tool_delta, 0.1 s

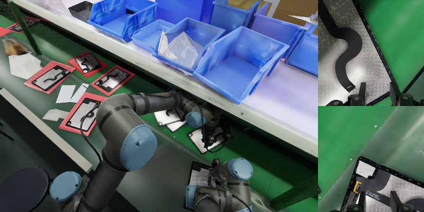R 275 938 304, -2 97 23, 8 23 -97, 37. L 259 944 481, 2 98 -21, 8 -21 -98, 36. Camera 975, 0 78 62, 100 0 0

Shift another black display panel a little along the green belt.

R507487504500499496499 L501490499499500496500
